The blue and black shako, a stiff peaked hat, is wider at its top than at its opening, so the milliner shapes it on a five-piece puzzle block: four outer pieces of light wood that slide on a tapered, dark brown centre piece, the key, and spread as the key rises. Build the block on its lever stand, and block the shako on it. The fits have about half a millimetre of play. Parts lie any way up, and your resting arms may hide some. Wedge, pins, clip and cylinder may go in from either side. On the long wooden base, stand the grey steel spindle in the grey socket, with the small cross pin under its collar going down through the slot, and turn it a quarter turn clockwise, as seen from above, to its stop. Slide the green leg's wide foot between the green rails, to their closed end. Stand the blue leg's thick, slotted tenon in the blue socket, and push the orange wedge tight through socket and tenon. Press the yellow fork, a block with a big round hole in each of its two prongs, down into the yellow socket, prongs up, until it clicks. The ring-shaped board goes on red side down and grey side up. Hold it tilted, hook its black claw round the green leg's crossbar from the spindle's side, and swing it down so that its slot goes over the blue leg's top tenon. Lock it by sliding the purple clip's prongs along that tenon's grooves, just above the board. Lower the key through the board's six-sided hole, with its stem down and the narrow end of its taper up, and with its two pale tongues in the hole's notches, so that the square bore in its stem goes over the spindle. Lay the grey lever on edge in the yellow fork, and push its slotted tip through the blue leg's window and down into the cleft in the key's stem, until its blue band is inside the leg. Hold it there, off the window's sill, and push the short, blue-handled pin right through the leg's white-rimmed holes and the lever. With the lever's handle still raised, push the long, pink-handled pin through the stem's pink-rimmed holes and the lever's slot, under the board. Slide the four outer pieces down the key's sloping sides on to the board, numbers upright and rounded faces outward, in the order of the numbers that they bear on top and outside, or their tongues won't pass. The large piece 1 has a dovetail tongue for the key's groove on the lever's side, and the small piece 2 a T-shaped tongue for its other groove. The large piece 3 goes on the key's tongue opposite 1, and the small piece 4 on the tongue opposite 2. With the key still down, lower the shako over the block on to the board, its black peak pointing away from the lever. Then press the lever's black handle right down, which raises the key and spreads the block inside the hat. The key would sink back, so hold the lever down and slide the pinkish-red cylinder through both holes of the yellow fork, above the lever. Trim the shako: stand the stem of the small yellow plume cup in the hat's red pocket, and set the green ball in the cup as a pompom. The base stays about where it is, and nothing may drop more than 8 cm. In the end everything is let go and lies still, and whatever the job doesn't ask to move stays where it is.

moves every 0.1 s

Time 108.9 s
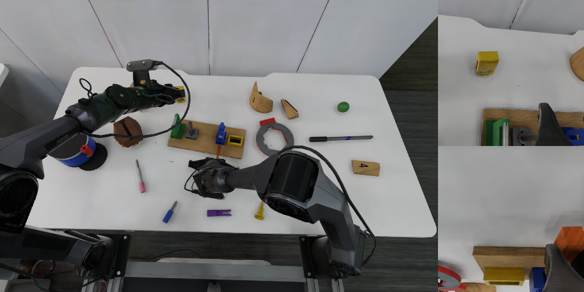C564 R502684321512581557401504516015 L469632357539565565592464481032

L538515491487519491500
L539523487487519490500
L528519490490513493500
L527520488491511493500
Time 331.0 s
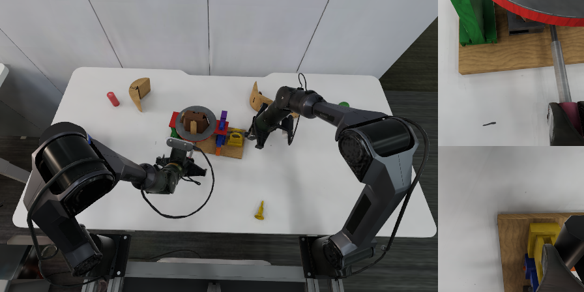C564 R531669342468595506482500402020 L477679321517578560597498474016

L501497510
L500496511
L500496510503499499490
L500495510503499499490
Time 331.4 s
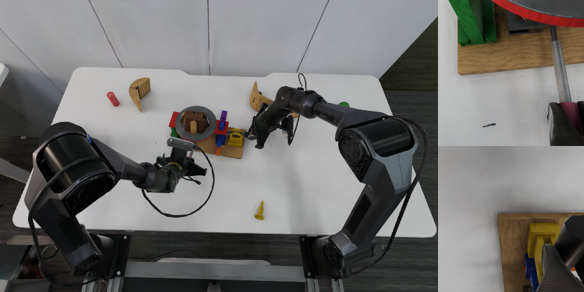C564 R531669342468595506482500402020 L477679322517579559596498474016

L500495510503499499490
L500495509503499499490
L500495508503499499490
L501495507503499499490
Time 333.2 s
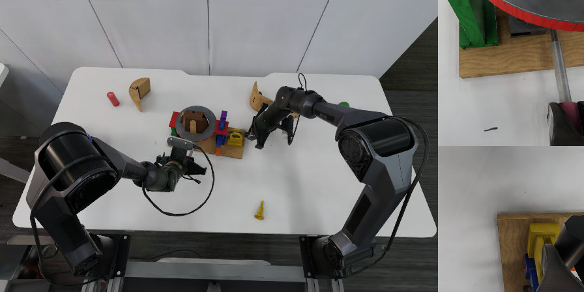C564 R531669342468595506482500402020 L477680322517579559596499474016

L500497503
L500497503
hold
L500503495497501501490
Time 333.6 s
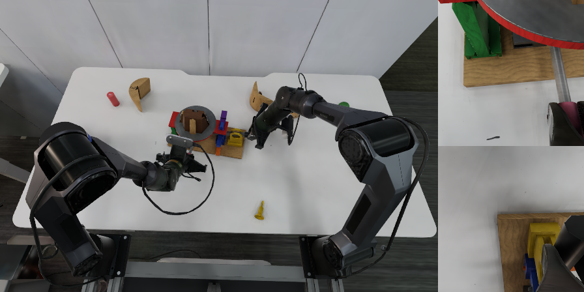C564 R531669342468595506482500402020 L477678325517576563597499475016

L500504495497501501490
L501504494497501501490
L501504495497501501490
L501504496497501501490
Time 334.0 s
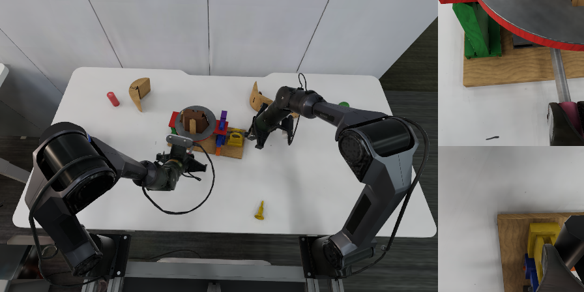C564 R531669342468595506482500402020 L477678325517576562597498476016

L501504496
L500504497
L500504498
L500504498
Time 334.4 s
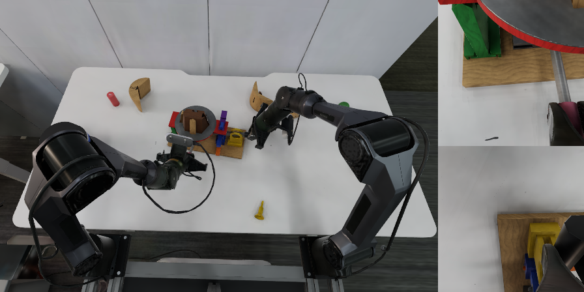C564 R531669342468595506482500402020 L478678325517577562597498476016

L500504499
L500504499
L500504499
L500504499
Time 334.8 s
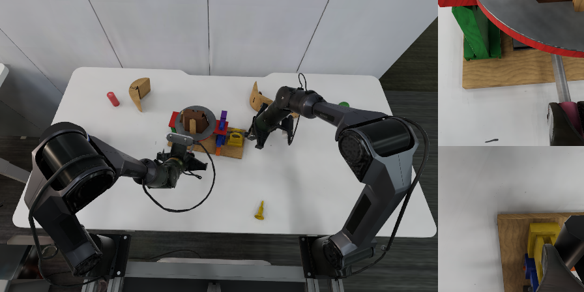C564 R531669342468595506482500402020 L478678326517577562597498476016

L500504499
L500504500
L500504500
L501504500
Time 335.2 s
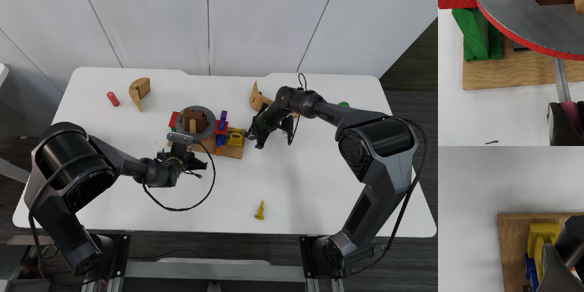C564 R531669342468595506482500402020 L478678326517577561597497476016

L501504501
L501504500
L501504499
L500504499
L500504499
L500504499
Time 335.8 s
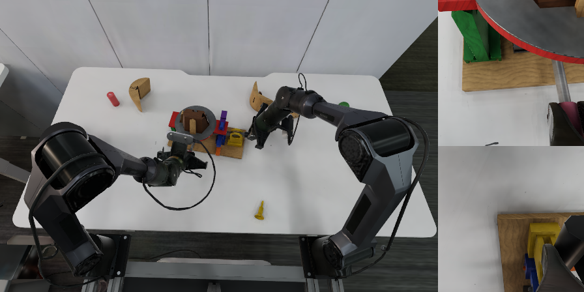C564 R531669342468595506482500402020 L478678327517577561597497476016

L500504499
L500504498
L500503498
L500503497
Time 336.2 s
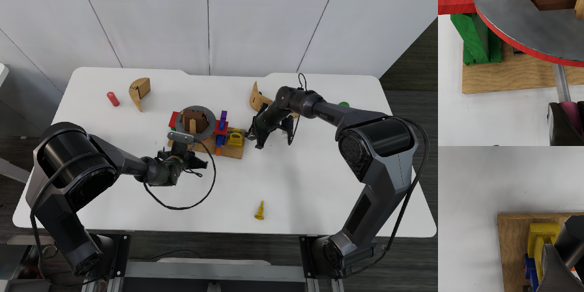C564 R531669342468595506482500402020 L478678327517577562597498476016

L500503497
L500503497
L499502497
L499502497
L499502498
L499502498
L500502498
L500502499
L500502500
L500502501
L501501503
L501501505
L501501507
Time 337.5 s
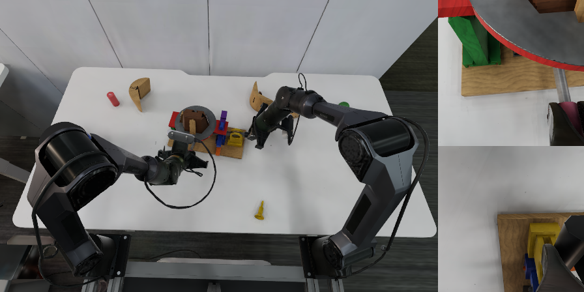C564 R531669342468595506482500402020 L478678328517577561597498475016

L502500508
L502500509
L502499509
L501499507
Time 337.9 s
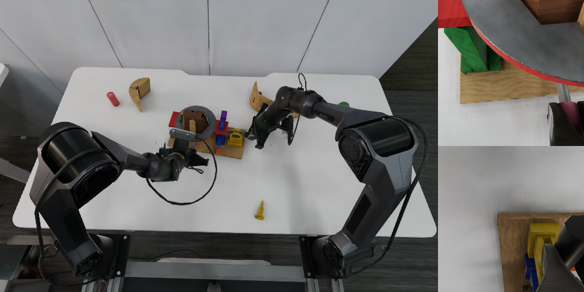C564 R531669342468595506482500402020 L479679330517578561597499475016

L501498505
L500498504
L500498504
L500498504
L500498503
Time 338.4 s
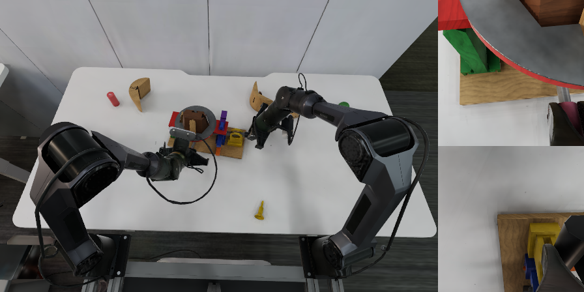C564 R531669342468595506482500402020 L479679330517578560597499474016

L500498503
L500498503
L500498503
L500498503
L500498503
L500498503
L500498503
L500498503
L500498503
R500500500501500500514 L500499501
R500500500501500500513 L501500500500500500490
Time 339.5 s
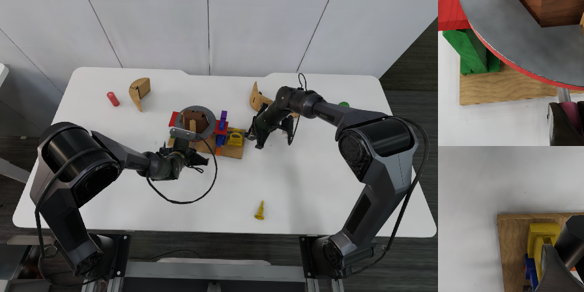C564 R531669342468595506482500402026 L479679330517578560597499474016

R500500500500500500511 L501500500500500500514
L501500500500500500511
L501500500500500500508
L498507490497501501500
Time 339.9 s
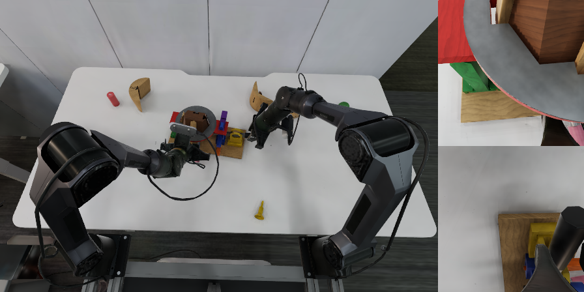C564 R531669342468595506482500402032 L480676334518574565597498475026

L497511485495502502500
L497512484494501502500
L496511486494502502500
L497510488495501501500
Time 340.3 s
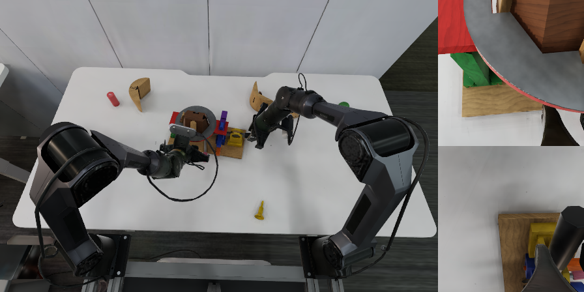C564 R531669342468595506482500402032 L479677332517576563597499475026

L498507492497501501500
L500503496
L501502498
L501501498
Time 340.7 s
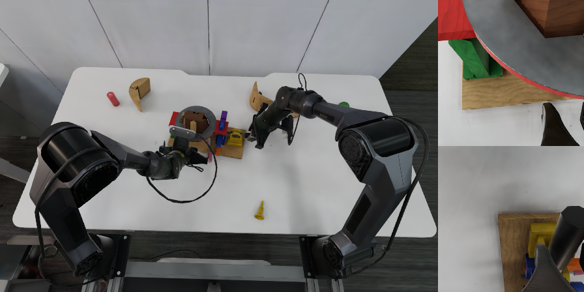C564 R531669342468595506482500402032 L479678331517577561597499474026

hold
hold
hold
hold
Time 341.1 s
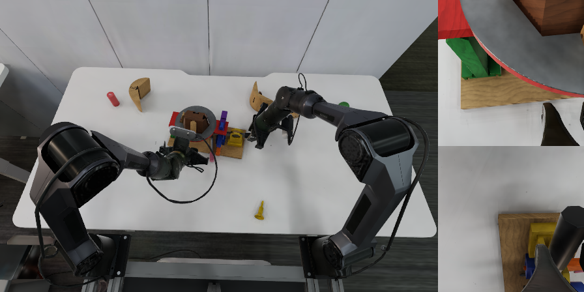C564 R531669342468595506482500402032 L479678331517577561597499474026

hold
hold
hold
hold
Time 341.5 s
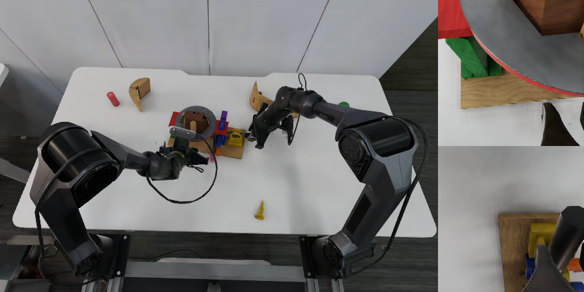C564 R531669342468595506482500402032 L479678331517577561597499474026

hold
R501502500501500503500 L494496493499499501500
R501505500501500505500 L488491486499499502500
R501505499501499506500 L489492487501495504500
R500504501502500506500 L493494493504492506500
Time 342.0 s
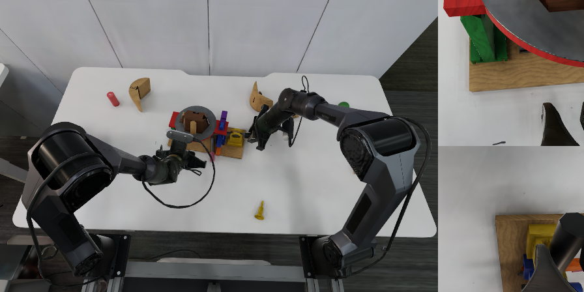C564 R531671341464593506483499401032 L476677327513579560597501477026

R500503501501500504500 L507494499507488505500
L519492504509486503500
R500500501500500501468 L530493503508486501500
R500501500500500500468 L532495500506488500500
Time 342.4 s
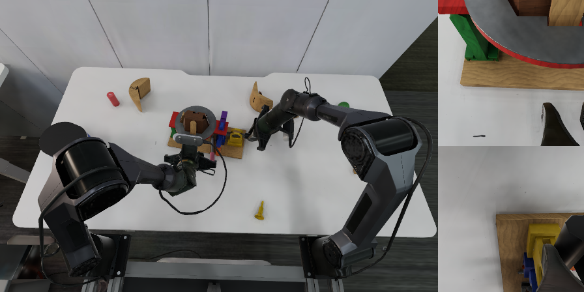C564 R531671341462592506483500401020 L483676326503574567600504491026

R500501500500500500481 L527497498504491499500
R500501500500500500481 L522499497502493499500
R500501500500500500481 L518501497502495499500
L515501498502496500500
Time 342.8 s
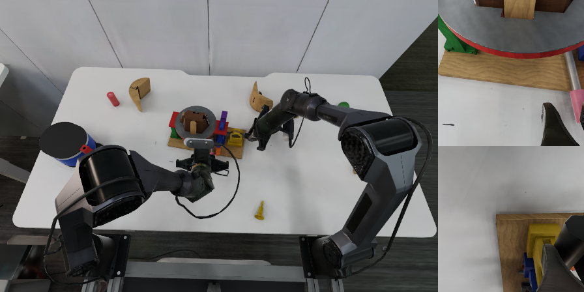C564 R531671341462592506483500401020 L491676324499573569600502499026

L513501498502497500500
L511500499
L507499501
L506499502501499500500
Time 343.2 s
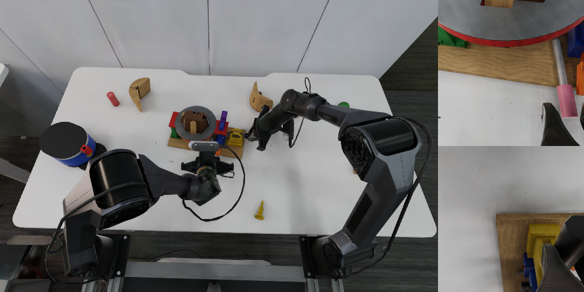C564 R531671341462592507483500401020 L494677323499572569600501501026

L507499502
L509500502501499499500
L509500501
L506499502
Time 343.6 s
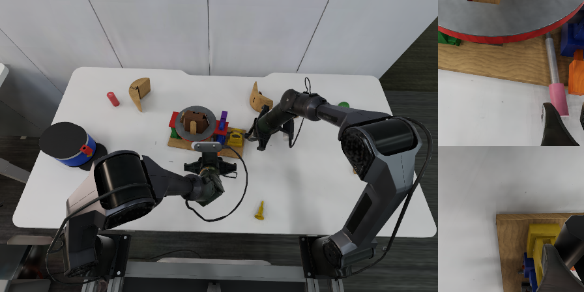C564 R531671341462592507483500401020 L497677322499573569600500501026

L503498502
L501498503
L501498503
L501498503
L501498503
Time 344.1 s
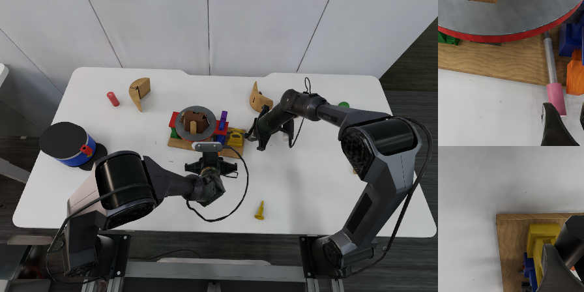C564 R531671341462592507483500401020 L497677323499572569600500502026

L501499503
hold
hold
hold
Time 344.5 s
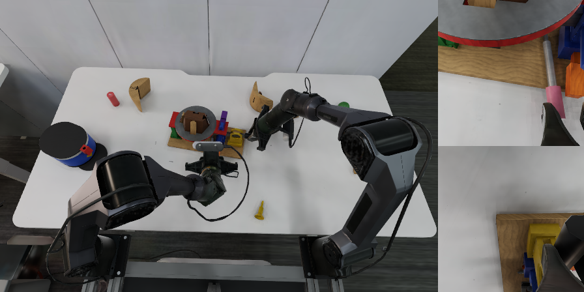C564 R531671341462592507483500401020 L498677323499572570600500502026

hold
R499497500500500498490 L499508502
R498495500499500496490 L498514504
R498495500499500496490 L498514504
R499494500499500495490 L499513505
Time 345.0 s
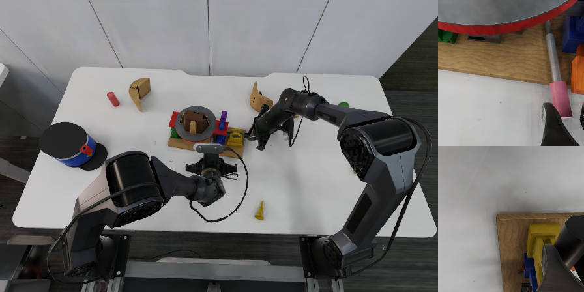C564 R531670341464593506483500401020 L497681323498572570600502501026

R499495500500500496490 L500511505
R499495500500500496490 L501510505
R499495500500500497490 L501507504
R499496500 L501506503
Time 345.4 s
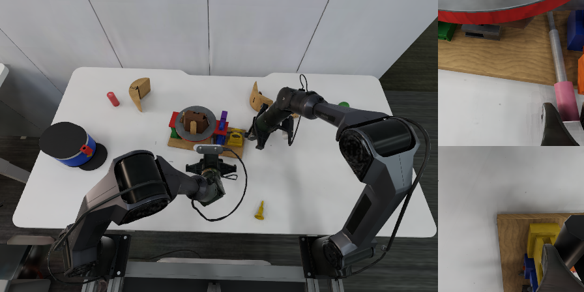C564 R531670341467594506483500401020 L497684324498572570600502501026

R499497501 L501507503
R499497501 L501506503
R499497501 L502506503
R499497501 L502507503
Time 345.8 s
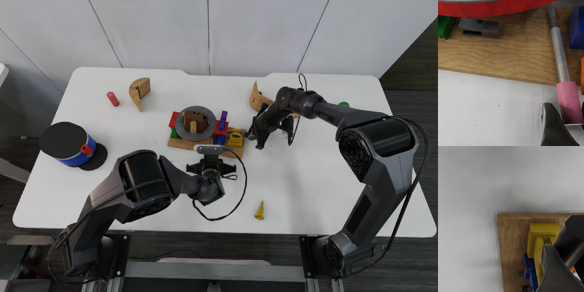C564 R531670341468595506483500401020 L497685325498571570600502501026

R499498501 L502505503
L501503502
L501502501500500498475
L501501501500500498475
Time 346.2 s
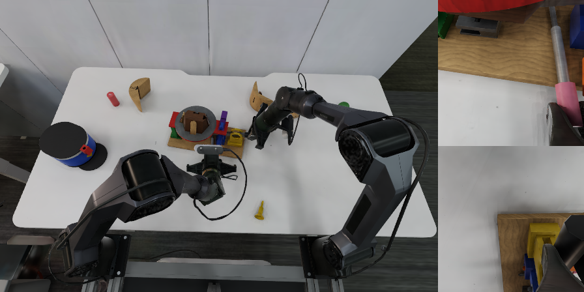C564 R531669341468595506483500401020 L497686325498571570600502501017

L501501501500500498484
L499501501499500499484
L499501500499500499484
hold
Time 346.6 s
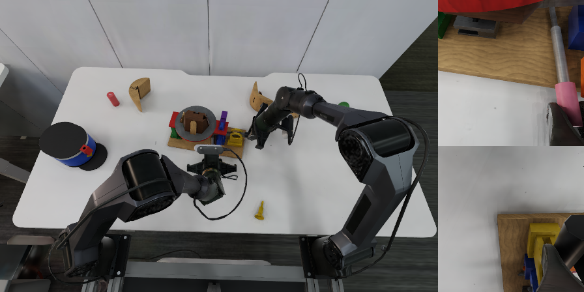C564 R531669341468595506483500401020 L498686326499571570600501501017

hold
hold
hold
L497497499
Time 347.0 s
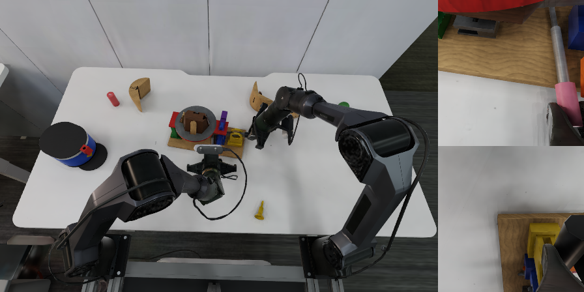C564 R531669342469595506483500401020 L498686326499571570600500501017

L494492498499501501490
L491489493497505503490
L489486488495509504490
L487484481494512504490
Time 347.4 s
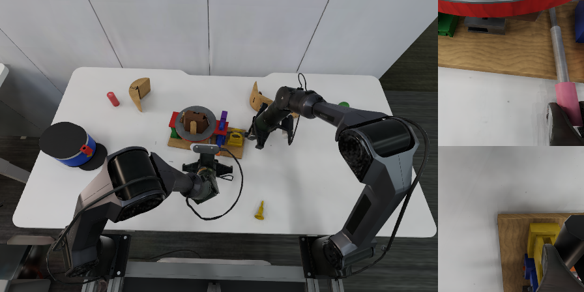C564 R531669342469595506483500401020 L494684323501575566600502496017

L486483477493514503490
L485484473492513501490
L485485470492511499490
L483486468492507497490
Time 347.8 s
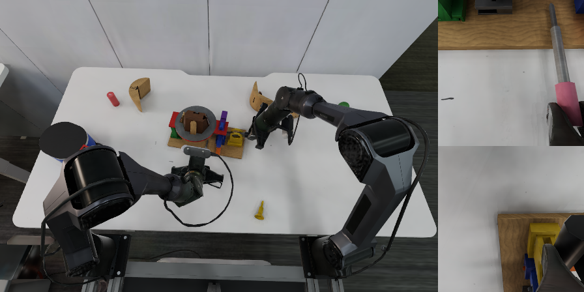C564 R531669342469595506483500401020 L488680313508582557599501484017

L481488467492504496490
L477491468493500495490
L474493470494497495490
L468497478499494496490
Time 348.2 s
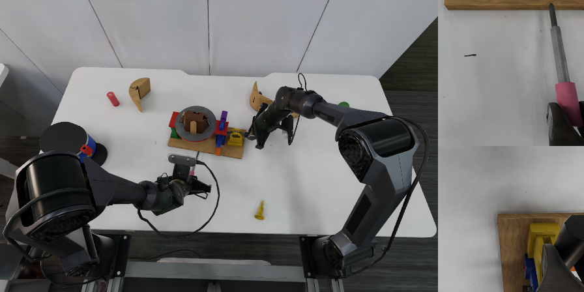C564 R531669342469595506483500401020 L478678303512587549599496484017

L464499486502493497490
L476498495504494498490
L485497509509497498490
L490497520513498497490
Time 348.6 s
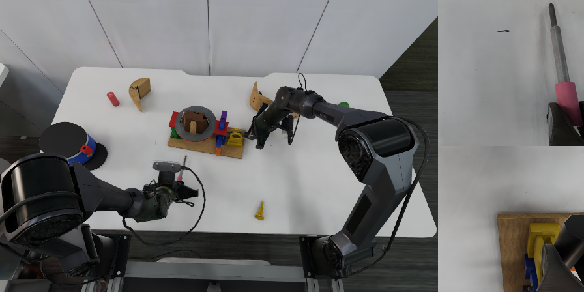C564 R531669342469595506483500401020 L470679300510585551599494490017

L500498528516500495490
L509500529515502494490
L513498524512502495490
L515497520510502495490
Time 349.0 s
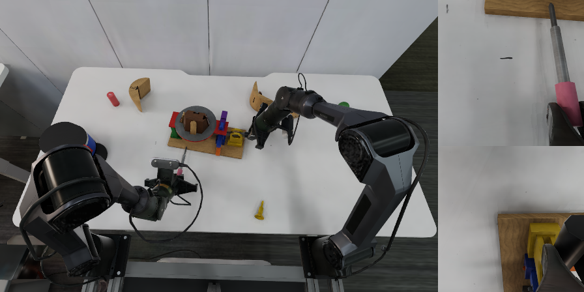C564 R531669342469595506483500401020 L470680307514578561599492488017

L516497519509502495490
L516497518508502495490
L515496516507502495490
L514496514507502496490
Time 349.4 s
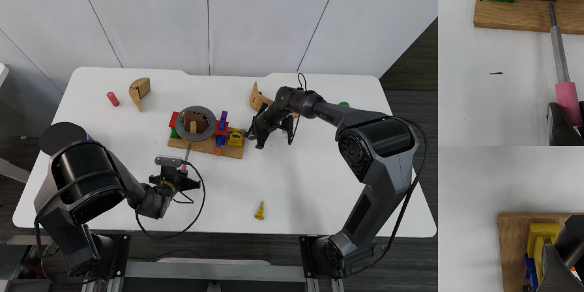C564 R531669342469595506483500401020 L473681310518575564598489486017

L512496514506501496490
L512495514506501497490
L511495514506501497490
L511495512505501497490
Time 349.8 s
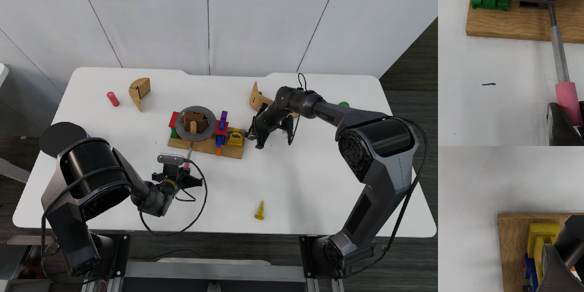C564 R531669342469595506483500401020 L475682313520573565598487485017

L509495510505501497490
L507495508504501498490
L506495506504500498490
L506495506504500499490
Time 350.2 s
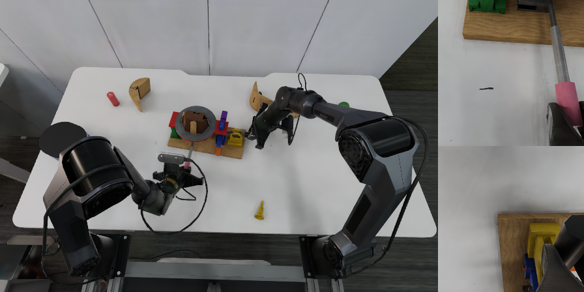C564 R531669342469595506483500401020 L476682314521573566598486484017

L506494506504500499490
L506494506504500499490
L504495504503500499490
L502497502
